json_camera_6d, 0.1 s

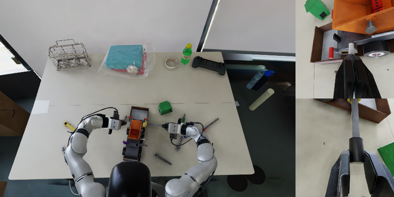R 100 149 1009, -76 -6 65, 14 -99 7, 18. L -121 129 985, 79 11 60, -13 99 0, 1. Camera 995, 1 -48 -88
{"right": {"position": [0.100, 0.149, 1.009], "rotation": [-0.640, -0.144, -0.755, 0.137, -0.988, 0.073], "gripper": 0.018}, "left": {"position": [-0.121, 0.129, 0.985], "rotation": [0.597, 0.073, -0.799, -0.128, 0.992, -0.005], "gripper": 0.001}}

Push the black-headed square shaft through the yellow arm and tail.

{"right": {"position": [0.093, 0.148, 1.008], "rotation": [-0.638, -0.141, -0.757, 0.135, -0.988, 0.070], "gripper": 0.000}, "left": {"position": [-0.121, 0.129, 0.985], "rotation": [0.597, 0.073, -0.799, -0.128, 0.992, -0.005], "gripper": 0.002}}
